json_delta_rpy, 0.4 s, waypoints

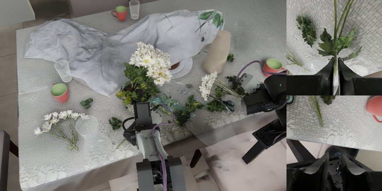R 113 -277 115, 53 -45 -71, 19 -76 62, 21. L 262 272 40, 54 -1 -84, -79 -35 -50, 5. Camera -120 410 867, 52 -28 -81, -48 -88 0

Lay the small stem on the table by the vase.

{"right": {"position": {"x": -0.1, "y": -0.3, "z": 0.0}, "rotation": {"roll": -0.1, "pitch": -0.1, "yaw": 0.4}, "grip": 0.26}, "left": {"position": {"x": -13.9, "y": 4.0, "z": -12.0}, "rotation": {"roll": 1.3, "pitch": 2.2, "yaw": -0.4}, "grip": 0.03}}
